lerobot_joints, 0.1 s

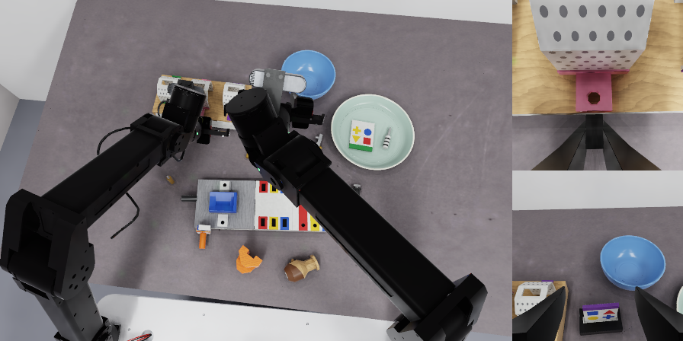R joints 43 118 106 -26 39 26, 481 -3 206, 87 -3 -50, -4 -100 -1, 56. L joints -18 118 82 -25 -7 -13, 478 175 30, 50 -3 -86, -4 -100 0, 12. Camera 144 5 763, 31 3 -95, 9 -100 0
{"right_j1.pos": 43.3, "right_j2.pos": 118.0, "right_j3.pos": 105.7, "right_j4.pos": -25.6, "right_j5.pos": 38.8, "right_j6.pos": 26.0, "right_grip.pos": 60, "left_j1.pos": -18.2, "left_j2.pos": 118.1, "left_j3.pos": 82.2, "left_j4.pos": -24.5, "left_j5.pos": -7.3, "left_j6.pos": -13.1, "left_grip.pos": 13}

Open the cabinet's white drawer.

{"right_j1.pos": 43.3, "right_j2.pos": 118.0, "right_j3.pos": 105.7, "right_j4.pos": -25.6, "right_j5.pos": 38.8, "right_j6.pos": 26.0, "right_grip.pos": 61, "left_j1.pos": -19.0, "left_j2.pos": 113.8, "left_j3.pos": 75.6, "left_j4.pos": -22.5, "left_j5.pos": -7.6, "left_j6.pos": -13.9, "left_grip.pos": 0}
